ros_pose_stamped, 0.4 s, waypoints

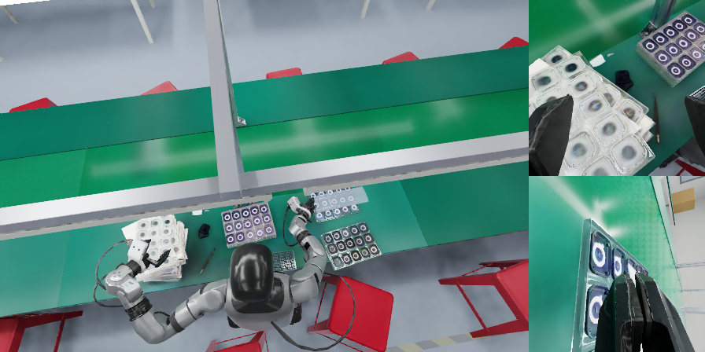R 407 -251 47, 81 -50 -31, 9 -42 90, 3. L 162 348 283, 72 -40 -57, -47 -88 3, 80. Camera -83 -34 1235, 47 0 -88, -4 -100 -2
right_pose: {position: {x: 0.4068, y: -0.2505, z: 0.0467}, orientation: {x: 0.761, y: 0.276, z: 0.363, w: 0.462}}
right_gripper: {position: 0.0031}
left_pose: {position: {x: 0.1616, y: 0.3481, z: 0.2834}, orientation: {x: 0.862, y: -0.207, z: 0.445, w: 0.124}}
left_gripper: {position: 0.0798}

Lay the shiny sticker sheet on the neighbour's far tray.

right_pose: {position: {x: 0.4038, y: -0.2538, z: 0.0424}, orientation: {x: 0.768, y: 0.275, z: 0.351, w: 0.460}}
right_gripper: {position: 0.0000}
left_pose: {position: {x: 0.1616, y: 0.3480, z: 0.2836}, orientation: {x: 0.862, y: -0.207, z: 0.446, w: 0.124}}
